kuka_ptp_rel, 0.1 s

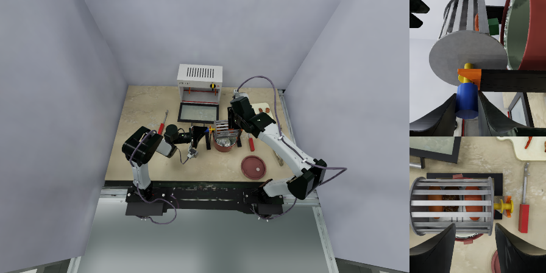R joints 36 80 78 -47 21 21, 317 -139 247, 70 8 -71, 12 -99 0, 43. L joints -28 109 33 77 56 90, 317 2 158, 12 -99 0, -1 0 -100, 23. Camera -156 20 979, 47 -1 -88, 1 -100 2

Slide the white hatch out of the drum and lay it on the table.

R: GRIP(44.3)
L: PTP_REL {A1 0.20, A2 -0.78, A3 0.48, A4 -1.06, A5 0.36, A6 -7.21}
L: GRIP(0.0)
